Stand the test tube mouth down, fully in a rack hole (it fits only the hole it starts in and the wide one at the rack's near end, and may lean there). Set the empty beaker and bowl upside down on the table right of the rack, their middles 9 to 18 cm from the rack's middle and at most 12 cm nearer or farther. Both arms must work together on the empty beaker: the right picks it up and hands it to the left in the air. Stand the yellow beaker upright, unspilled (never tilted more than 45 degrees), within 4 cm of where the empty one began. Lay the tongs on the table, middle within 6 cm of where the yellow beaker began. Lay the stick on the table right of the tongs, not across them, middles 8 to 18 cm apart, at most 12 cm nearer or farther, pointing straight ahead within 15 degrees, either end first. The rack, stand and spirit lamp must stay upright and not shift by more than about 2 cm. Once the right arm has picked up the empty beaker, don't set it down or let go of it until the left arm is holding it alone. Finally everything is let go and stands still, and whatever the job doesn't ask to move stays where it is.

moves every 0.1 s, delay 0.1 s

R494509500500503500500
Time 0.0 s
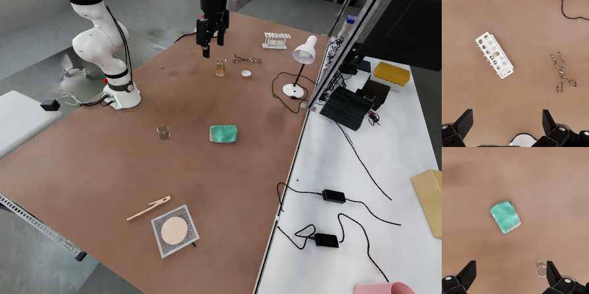C555 R501579394503600500454501411089e394529449 L607565648493600503451499413089e508528691

R488518500500506500500
R477532500500511500500
R471539501500514500500
R466549501500516500500
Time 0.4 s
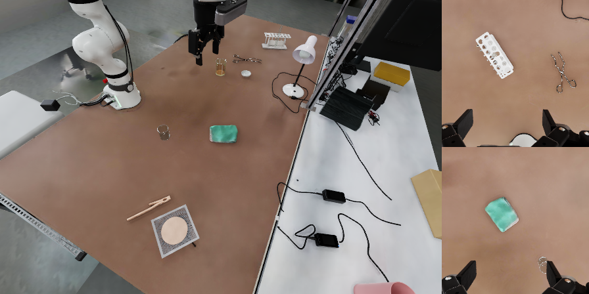C555 R494588394502600501444502417089e388528451 L607565648493600503451499413089e508528691

R464552501499517500500
R462554501499518500494
R463553501499518500494
R463553500500518500494
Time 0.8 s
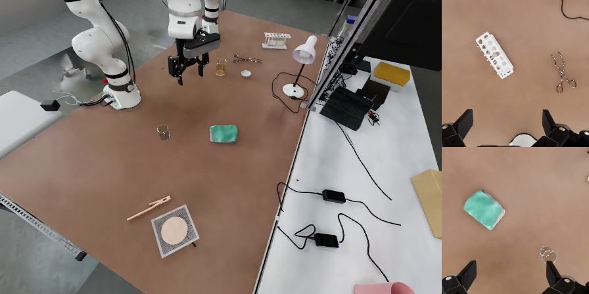C555 R479610394501600500424501435086e377527456 L607565648493600503451499413089e508528691

R464553500500518500500
R463552500499518500500
R463552501499518500500
R463553501499517500500
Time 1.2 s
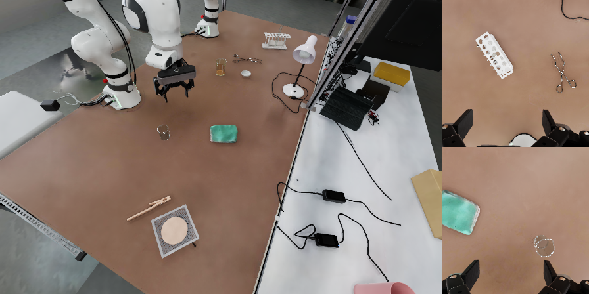C555 R463632393500600500409501459083e371527460 L607565648493600503451499413089e508528691

R464552500500517500500
R467548500499516500494
R470543499499515500494
R478533499499511500495
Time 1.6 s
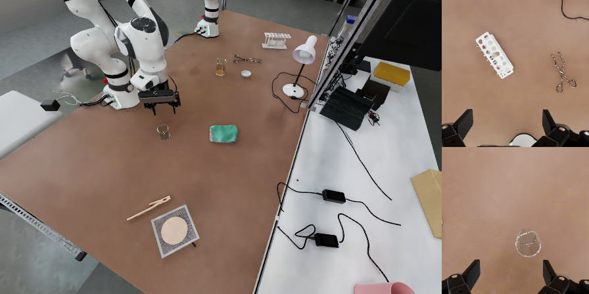C555 R448653394500600501402500483079e369527461 L607565648493600503451499413089e508528691

R484525499500508500500
R493510499500504500500
R498503500
R501498499
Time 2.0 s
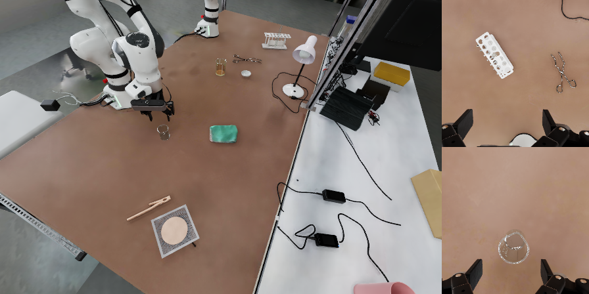C555 R443662393500600501400500493077e371527459 L607565648493600503451499413089e508528691

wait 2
R500505500
R500511500
R500521499
R500526499
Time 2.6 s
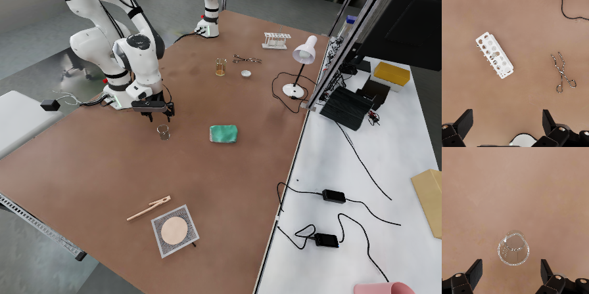C555 R443665393500600501400500492077e373527457 L607565648493600503451499413089e508528691

R501529499
R501528499
R501524499
R501520499
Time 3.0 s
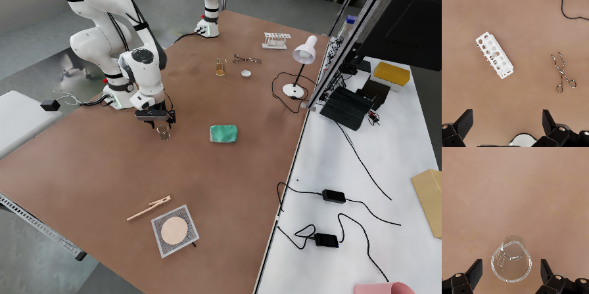C555 R442676393499600500400500492077e382527451 L607565648493600503451499413089e508528691

R501513500
R501509500
R501503500500500500460
R501501500500500500460
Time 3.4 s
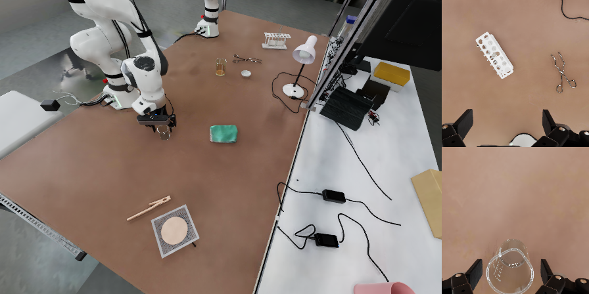C555 R443681393500600500400500492075e386528447 L607565648493600503451499413089e508528691

R501500500500500500460
R500500500500500500460
R500500500500500500460
R500501500500500500460
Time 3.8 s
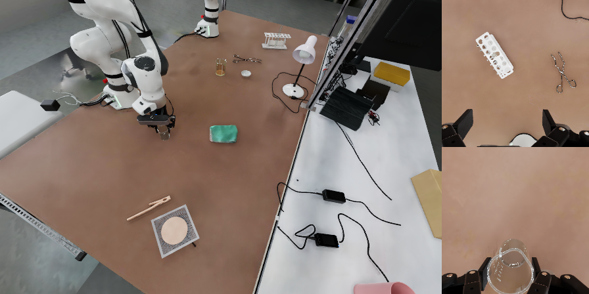C555 R443681393500600500400500492055e386528447 L607565648493600503451499413089e508528691

R500501500500500500460
hold
R500492500
R500484500
R499470500
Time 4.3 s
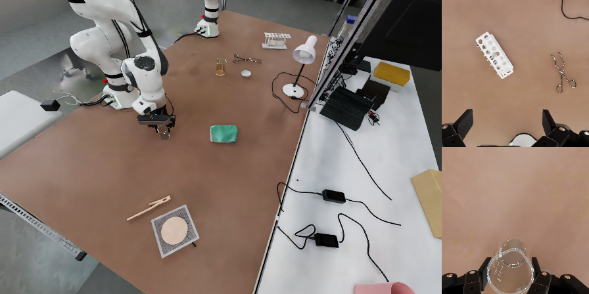C555 R443680393500600500400500492055e385528448 L607565648493600503451499413089e508528691

R499463501
R498468500
R499476500
R499490500
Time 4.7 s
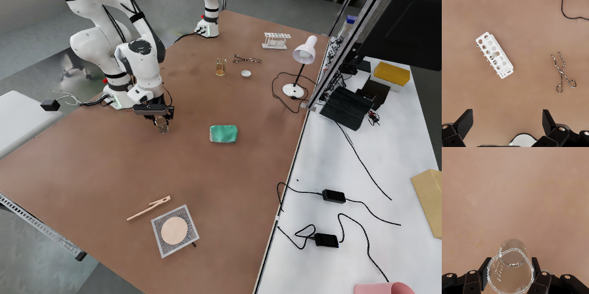C555 R443667393500600500400500492055e375527456 L607565648493600503451499413089e508528691

R500497500
hold
hold
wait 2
R506496507502500499490 L496506491496501501500
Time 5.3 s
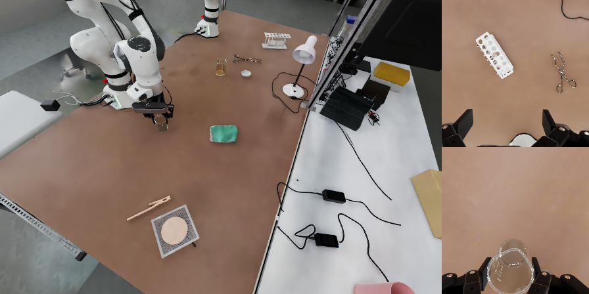C555 R443665393500600500400500492055e373527457 L607565648493600503451499413089e507528691

R512492514504500498490 L492512483492501502500
R523484528508500496490 L485523471485502503500
R528479535511500495490 L481528465481503503500
R534476542514500493490 L476535457477504503495
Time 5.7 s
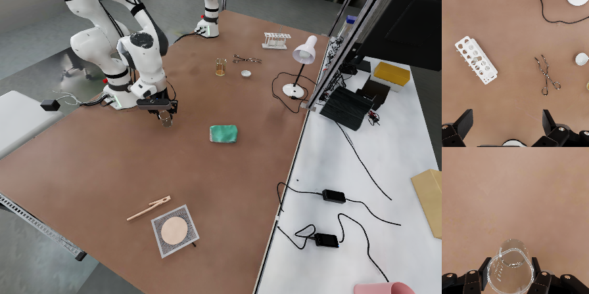C555 R449661401503600508400504493055e372527458 L603571639490599488449484416089e503527692

R536475543514499493490 L475538453475504504495
R537475545514499493490 L474539450474504505494
R537474545514500493490 L475538451475504504500
R538476545515500493490 L475536450475503504500
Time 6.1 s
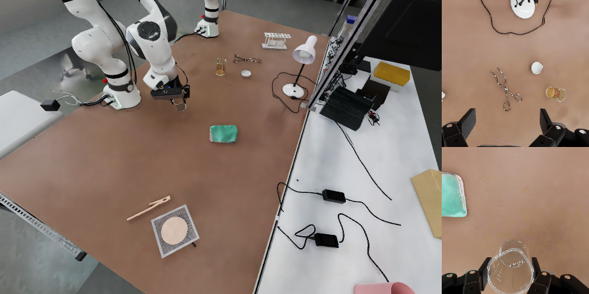C555 R464651419512596527401514494055e370527459 L593586619482587455446453431083e494525696

R538478545515499493490 L474536450474503504500
R539483546515499493490 L475535451475504504500
R540486546515500492490 L476534450476504504500
R540489547515500492490 L477530448478503504500
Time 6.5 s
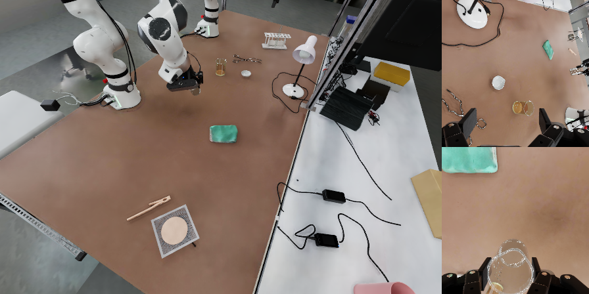C555 R479643438520586546403524498055e373527457 L582601597474564428446428456082e494525695

R541491547515499492490 L477530447478503504500
R542492547515499492490 L475528447479503504500
R542492547515500492490 L476528446480503504500
R542491547515500492490 L475527446480503503500
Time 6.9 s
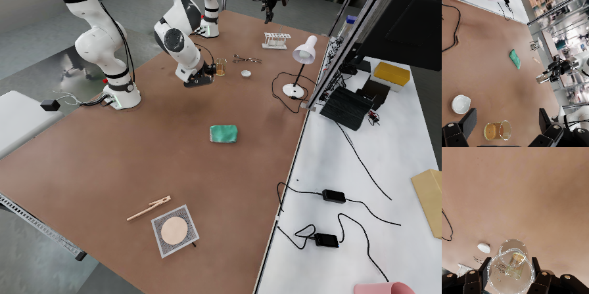C555 R495640458528572564406534503055e383527455 L572614575467537413449416483082e505528688

R542491547515500492490 L476526446480503503500
R542491546515500492490 L479524452481502503500
R542491547515500492490 L482522456483502503500
R542490547515500492490 L486515467488502503500
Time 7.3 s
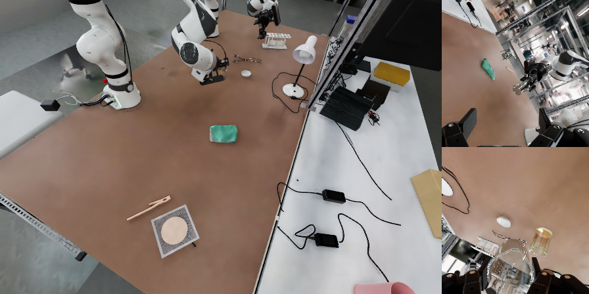C555 R511637479534553577410541512055e396530454 L561625554462511408452413510082e519536676

R542491546515500492490 L490511474491502502500
R542491545515500492490 L497503488495500500500
R542490546515500492490 L500500497
R542490547515500492490 L500498501
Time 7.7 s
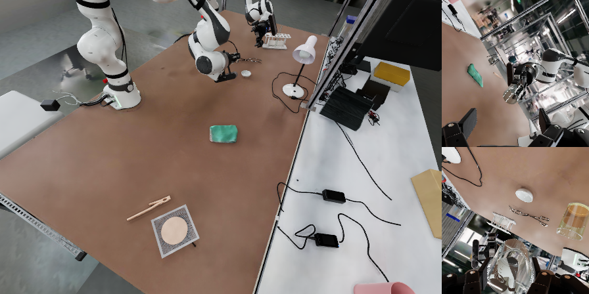C555 R527634499538532587414546521055e411535455 L558630545460500408454413520082e527543669

R542491546515500492490
R539492541514500493490
R536491537512500493490
R527492528509500494490
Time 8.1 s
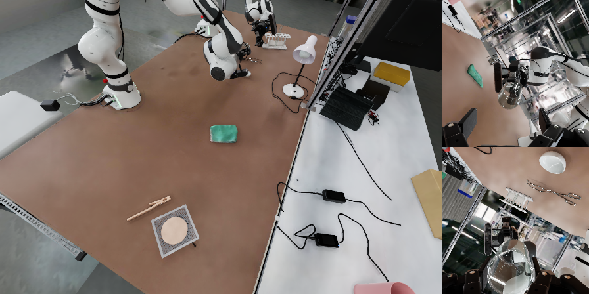C555 R543631518539509592418549530055e426545456 L558629545460500408454413520082e527543670

R520493521507501496490
R510496508504501498490
R504497502
R501496499
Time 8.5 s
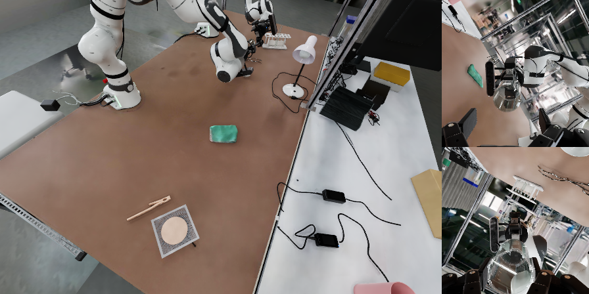C555 R549630525540500592420549535055e432550457 L558629545460500408454413520082e527543670

R500496500
R500497500
R500498500
R500498500
R500497500
R500497500
R500498500
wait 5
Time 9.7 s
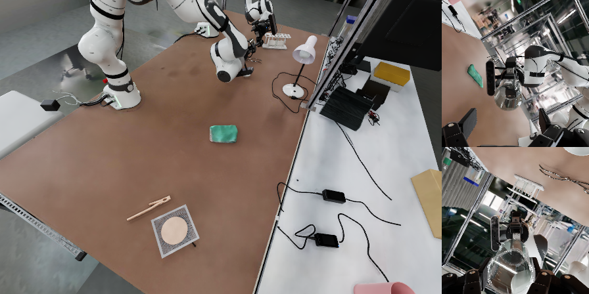C555 R549629525540500592420549535055e432550457 L558629545460500408454413520082e527543670

hold
L498500496
L496500491
L492501483
L491502478
L491502476
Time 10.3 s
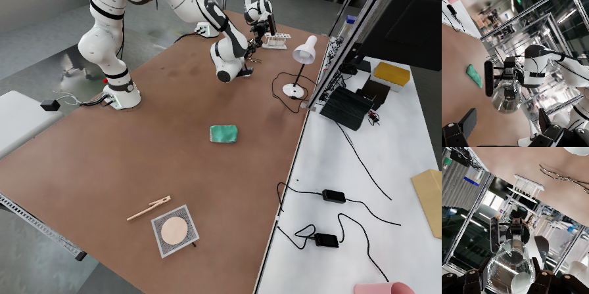C555 R549629525540500592420549535055e432550457 L555629541460500408454413520082e526543668

L491502476
L493501480
L494501483
L498500489
